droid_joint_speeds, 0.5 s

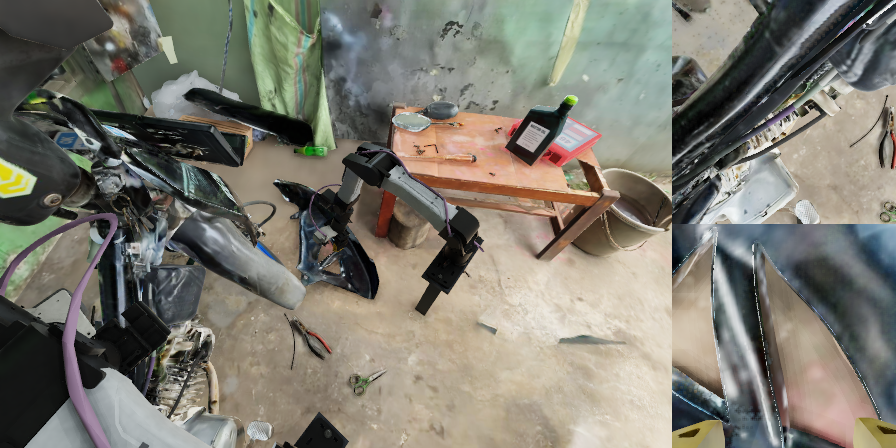R joints -2 170 92 -7 -23 -85, 412 -257 99, 9 38 -92, 99 -11 5, 49. L joints 12 76 97 -83 6 11, 273 351 694, 48 0 -88, 0 -100 0, 94. Camera -28 231 1151, 38 -45 -81, -76 -64 0

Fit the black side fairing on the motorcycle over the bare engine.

[0.00, 0.00, -0.02, 0.02, 0.00, 0.00, 0.50, 0.00, 0.00, 0.00, 0.00, 0.00, 0.00, 0.00]
